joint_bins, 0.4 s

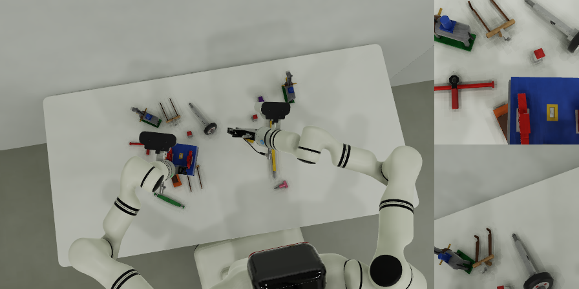R joints 58 86 -133 -87 59 48 75, 448 -23 159, 42 46 -78, -9 -84 -54, 24. L joints -50 -81 117 85 -70 -85 -26, 380 181 153, 13 -14 -98, -38 -92 8, 22. Camera 222 81 1385, 16 -3 -99, -25 -97 -1

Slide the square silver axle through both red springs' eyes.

148 156 101 153 94 131 114 98 128 128 128 128 128 128 128 0
